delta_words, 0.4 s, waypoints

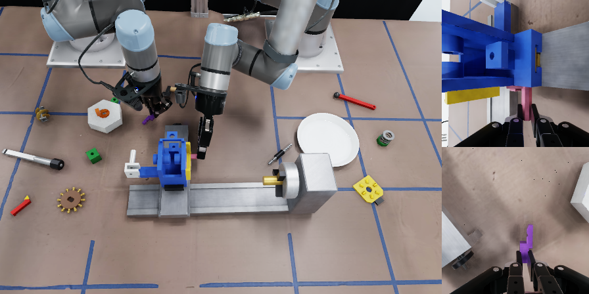R -154 760 540, 1 100 0, -84 1 54, 12. L -13 732 392, -15 72 -68, -4 68 73, 13. Camera 792, 5 87 49, 100 -5 0

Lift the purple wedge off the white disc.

R right 2 down 6 near 1 tipaway 0 close 12 L left 2 up 1 away 1 tipaway 0 close 13
